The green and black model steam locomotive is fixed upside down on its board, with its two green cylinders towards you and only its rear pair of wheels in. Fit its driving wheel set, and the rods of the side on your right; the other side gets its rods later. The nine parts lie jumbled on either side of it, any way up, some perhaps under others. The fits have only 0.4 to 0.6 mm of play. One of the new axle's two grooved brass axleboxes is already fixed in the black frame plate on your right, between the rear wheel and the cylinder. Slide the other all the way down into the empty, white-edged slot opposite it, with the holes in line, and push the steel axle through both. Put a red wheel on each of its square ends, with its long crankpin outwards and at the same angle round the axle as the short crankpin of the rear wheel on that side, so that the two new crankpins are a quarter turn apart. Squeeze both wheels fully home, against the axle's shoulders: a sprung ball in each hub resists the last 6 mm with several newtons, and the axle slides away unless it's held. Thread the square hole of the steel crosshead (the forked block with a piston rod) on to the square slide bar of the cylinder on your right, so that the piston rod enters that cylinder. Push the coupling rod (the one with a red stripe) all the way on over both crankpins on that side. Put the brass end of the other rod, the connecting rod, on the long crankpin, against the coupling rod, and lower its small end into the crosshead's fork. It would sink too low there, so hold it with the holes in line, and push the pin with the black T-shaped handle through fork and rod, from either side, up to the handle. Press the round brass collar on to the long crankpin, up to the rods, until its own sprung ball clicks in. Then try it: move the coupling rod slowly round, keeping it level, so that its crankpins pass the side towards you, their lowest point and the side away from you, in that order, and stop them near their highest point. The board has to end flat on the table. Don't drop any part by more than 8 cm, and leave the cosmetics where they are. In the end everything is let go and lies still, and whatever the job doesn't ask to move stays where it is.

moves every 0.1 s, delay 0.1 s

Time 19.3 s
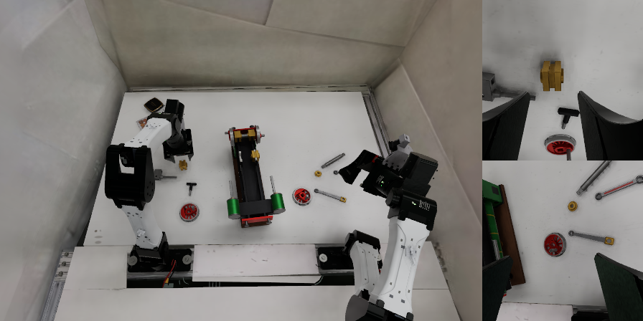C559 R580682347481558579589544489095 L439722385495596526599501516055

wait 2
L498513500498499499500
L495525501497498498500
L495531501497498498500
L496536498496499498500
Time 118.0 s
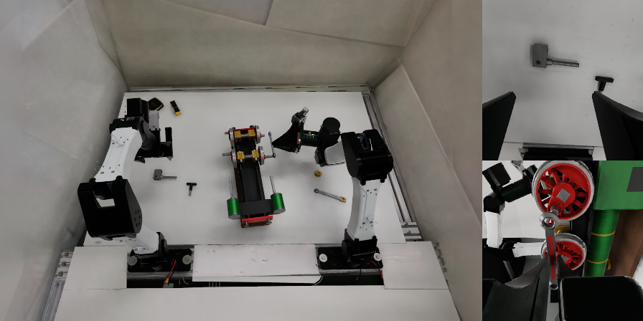C559 R524702389401499514499600501008 L422703374496593537600501509088

R501503500
R501503500
R501502500
R501502500
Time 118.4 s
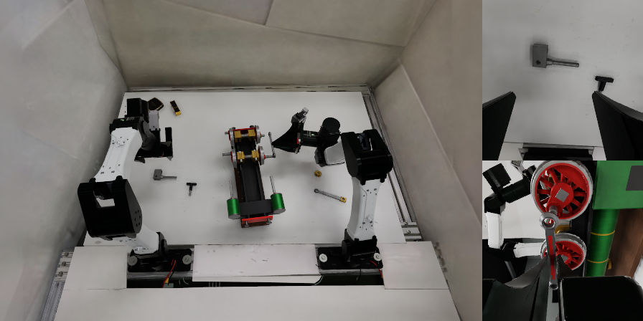C559 R524703389401499514499600500008 L422703374496593537600501509088

R501502500
R502502500
R502502500
R502500500
R502499500
R502499500
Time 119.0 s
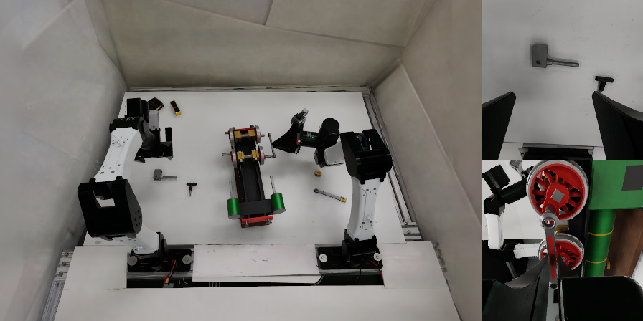C559 R524704389401500514500600499008 L422703374496593537600501509088

R502499500
R502499500
R502499500
R502499499
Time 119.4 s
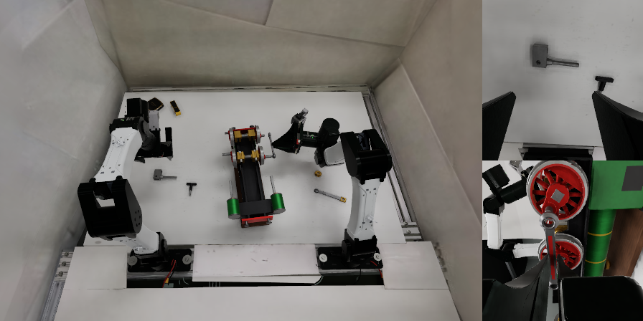C559 R524704389401500514500600500008 L422703374496593537600501509088

hold
hold
hold
R500498499
R498498499
R496498498
R495498498
R495497498
R494497498
R492497498
R491496498
R491497499
R491497500
R491498499
R492499499
R492499499
R492499498
R492499497
R492498497
R492497497
R493497497
R493497498
R493496499
R493497499
R493497500
R492498499
R492498498
R493498498
R493498498
R493498498
R493498498
R500500500
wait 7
R501499499
R503498499
R503499499
R503499499
R503498499
R503498499
R503498499
R502498499
R502498500
R502498500
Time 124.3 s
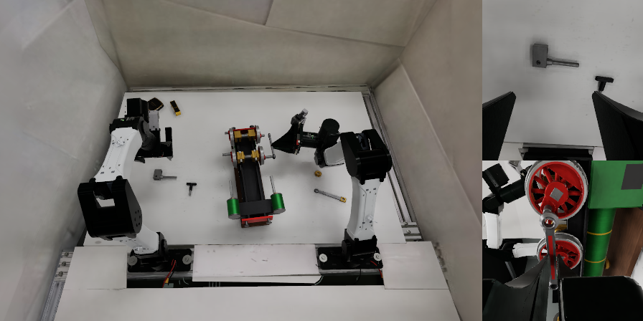C559 R524704389401500514500600500008 L422703374496593537600501509088

R502497500
R501497500
R500497500
R500497500
R501497500
R501498500
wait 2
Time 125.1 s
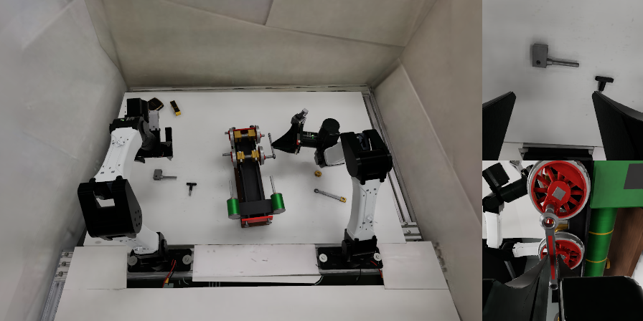C559 R524703389401500514500600501008 L422703374496593537600501509088

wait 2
R499500500
R497500499
R495500499
R494500499
R493500500
R492500500
R491501500
R490501499
R490501499
R490501498
R491501498
R491500497
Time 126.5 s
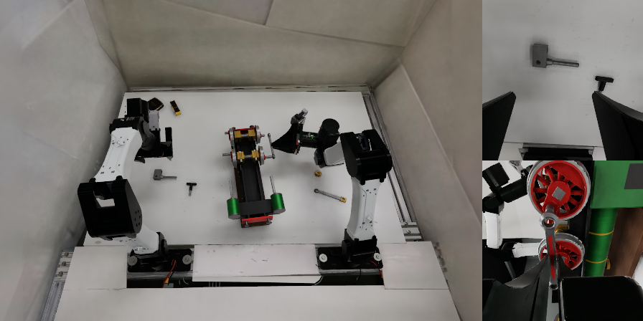C559 R523704389401500514500600500008 L422703374496593537600501509088

R491499498
R490498498
R489498499
R488499500
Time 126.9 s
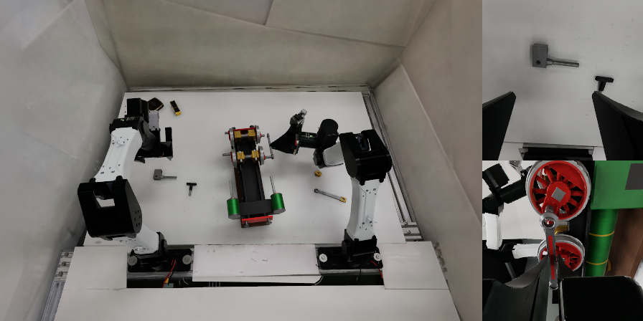C559 R522703388401500514500600500008 L422703374496593537600501509088

R490499500
R490500500
R490501500
R490501500
R490501499
R492501498
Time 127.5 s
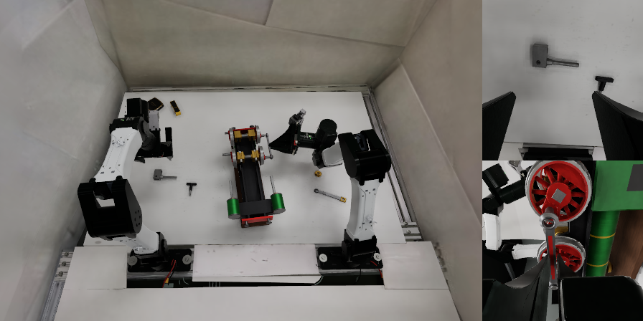C559 R521703388401500514500600501008 L422703374496593537600501509088

R491500499
R490500499
R492500499
R492500499
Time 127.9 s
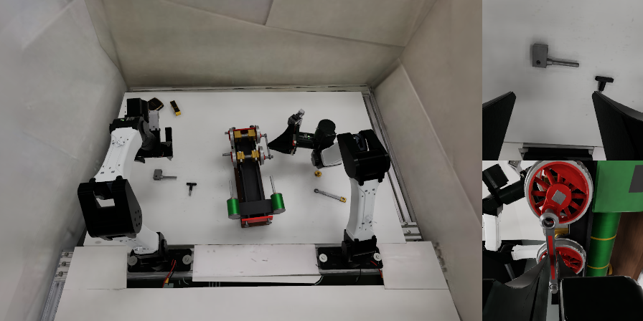C559 R520703388401500515500600501008 L422703374496593537600501509088

R493500499
R493500499
R500500500500500500492
hold
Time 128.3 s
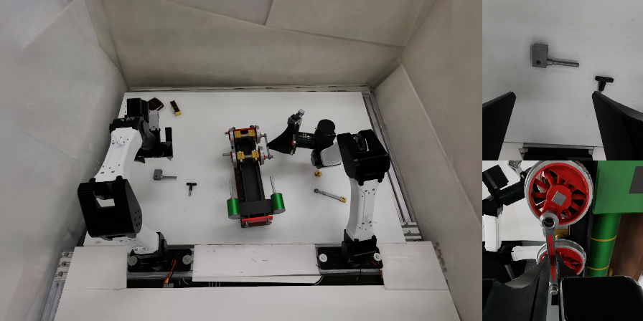C559 R520703388401500515500600501008 L422703374496593537600501509088

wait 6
R497500500
R494500500500499500492
R494500500
R491500499
R489500499
R491499500
R493499500
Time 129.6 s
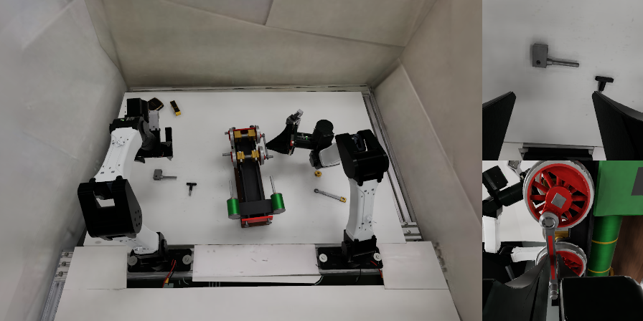C559 R518704388401500515500600501008 L422703374496593537600501509088

R496499501
R497499501
R497499501
R497499501
R497499501
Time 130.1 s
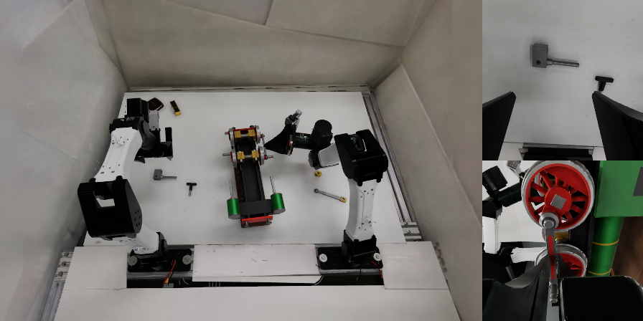C559 R517704388401500515500600500008 L422703374496593537600501509088

R498499501
R498499501
R500500500
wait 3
R500500500500500500514 L501503498495511504460
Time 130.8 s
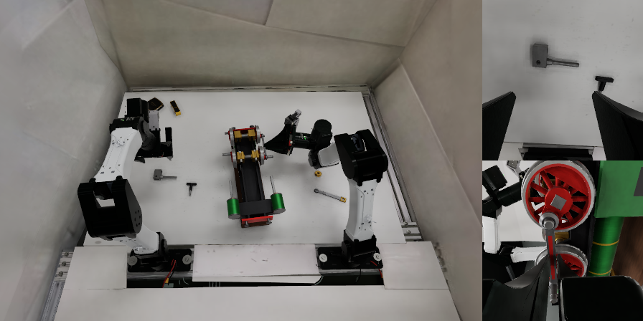C559 R517704388401500515500600500008 L422703374496593537600501509088

R500500500500500500513 L503506495490523509460
R501500500500500500512 L503509493483536513460
R502500501 L503510493479545516472
R517501500 L501510493476550516476
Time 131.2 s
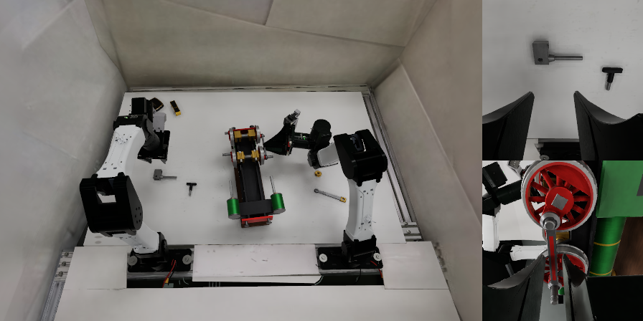C559 R516703388401500514500600501020 L423705373496595531599507490040

R531501499 L500511491475552516488
R536495511502510496500 L499513491474553514500
R538490523504520493500 L500515491473554513500
R531487531507527484500 L500520492472555511500
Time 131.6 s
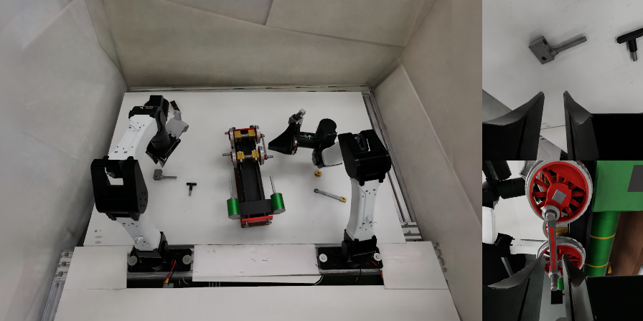C559 R524702390402501519502600502020 L425710371492599509578512438023

R526491536508532477500 L500522493472555510500
R531508529505534467500 L501525494471555508500
R540524523502534459500 L502527496471555507500
R553537505498530451500 L504526496472551505500
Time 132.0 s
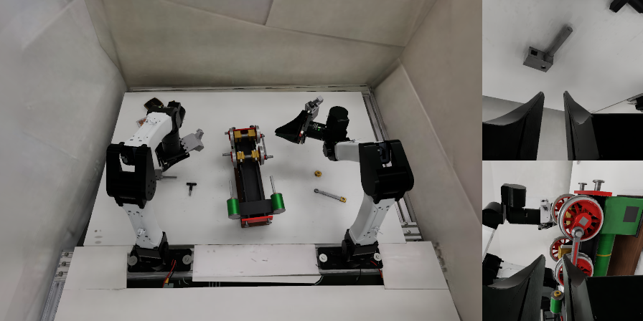C559 R528693397410513541520597514020 L426717371486599493543500410023

R563543489495525445500 L504524496473548503500
R572544468492518441500 L501514496479534502500
R577543451489511439500 L499506495486521501500
R578540437486504441500 L497500496491511501500
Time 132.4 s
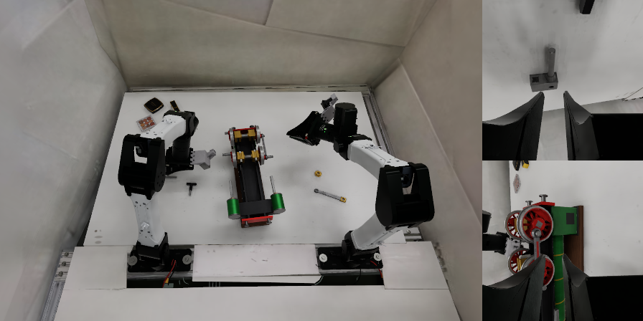C559 R543697393440551561568573507020 L428725371477595480503480402023

R578536428483500443500 L497497495493506501500
R575530422481495448500 L498497495494504501500
R573523419479492451500 L498497494494503501500
R568515421479490456500 L498499494494502501500
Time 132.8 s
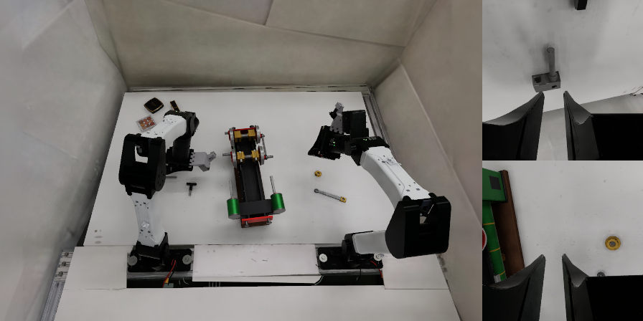C559 R559702376466576556592538504020 L428724371477595480499479402023

R564510423479490460500 L499501494495502501500
R548508443483493471500 L499502495496501501500
R533508463486496481500 L500501498
R521509480490499489500 L500500499
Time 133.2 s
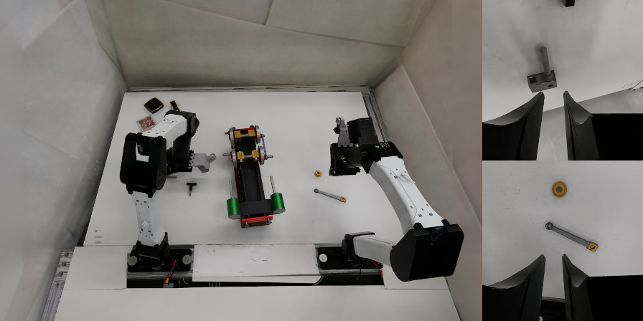C559 R572702359488589544599508512020 L427724370476594476497474403023

R515508489492501493500
R512507493494502495500
R510507494495503496500
R508506496496502497500
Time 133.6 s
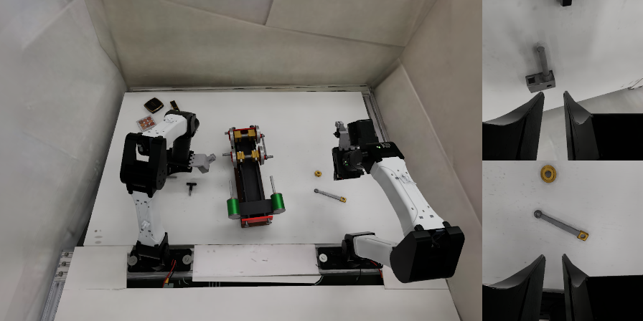C559 R575703356492592539599502513020 L427724369475594475497473404023

R505504498497502498500
R502502499
R501501499
hold
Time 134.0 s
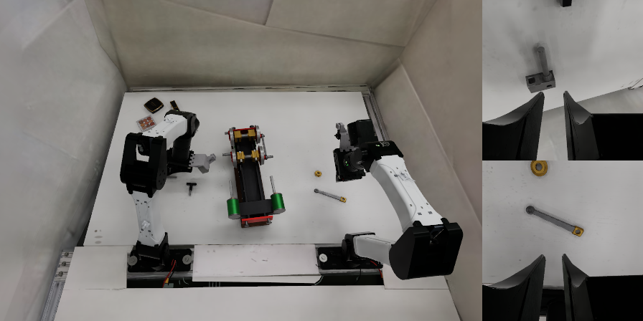C559 R577704355496593536599500512020 L427724369475594475497473404023

hold
R499499501
R499499501
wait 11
L500511500
L501523500
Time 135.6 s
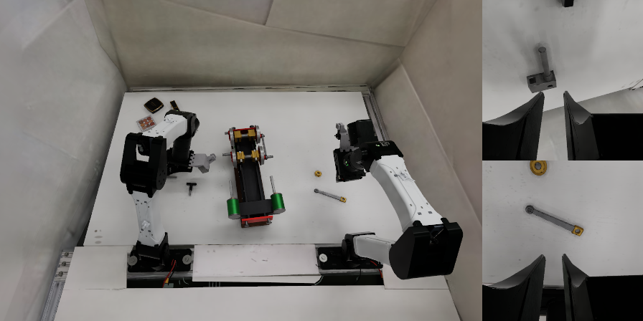C559 R577704355496593536599500511020 L427724370476594476497474403023

L500529500
L500531497
L500526497
L500520498
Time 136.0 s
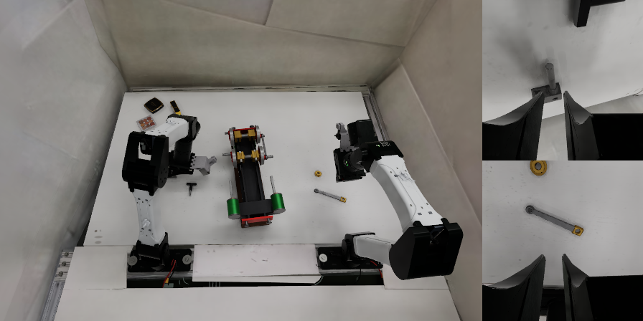C559 R577704355496593536599500511020 L428731370476594476497475403023

L500514498
L500511496
L499509495
L499507493497500501500
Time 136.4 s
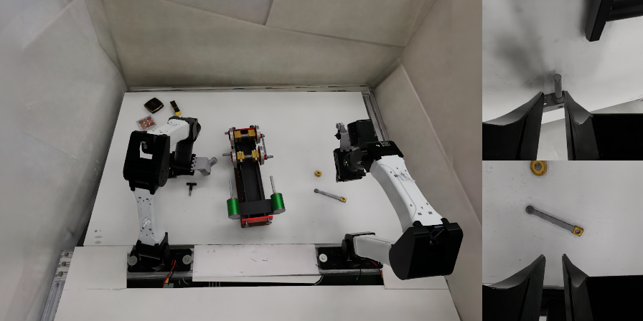C559 R577704355496593536599500511020 L428733371476595478497477403023

L499507493497500501500
L499507493497500501500
L499506494497499501500
L499503496
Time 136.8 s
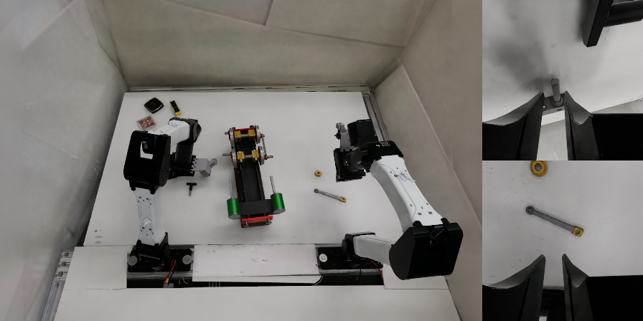C559 R577704355496593537599500511020 L428734370476594477496475403023

hold
hold
L499499500500500500477
L499499500500500500477
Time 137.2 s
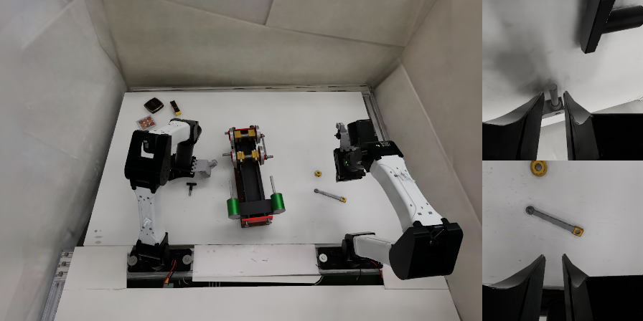C559 R577704355496593537599500511020 L428735370475594475497474404013

L500499500500500500486
L500499500500500500493
L500499500500500500493
L500499500500500500493
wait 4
R483492505497507509527 L499484500
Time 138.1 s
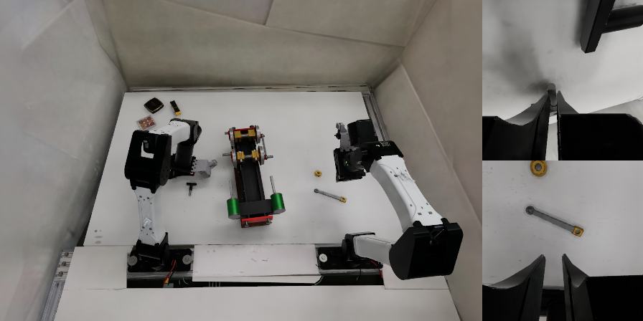C559 R577704355496593537599500511020 L428735370475594475497474404008

R465484510494514518527 L498469500
R445474515489523527520 L488454509509498501493
R431472513482529533500 L478441519519496501493
R424472507474533536500 L472430530535492503493
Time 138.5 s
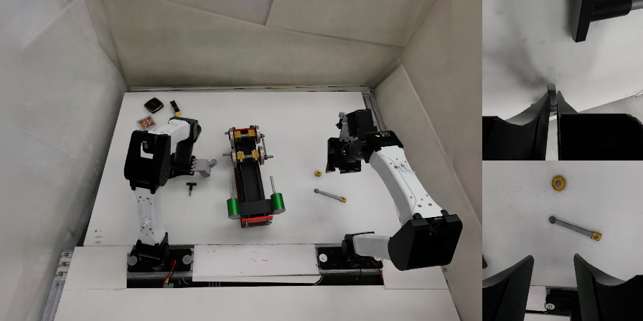C559 R569697361487592538599515498047 L427731370475594476498474403008

R423471503469536537500 L466425536545487505493
R424469500464537535500 L484433536552483504493
R425468497460537533500 L503443535554479501493
R427467496456537530500 L523452533556476495493
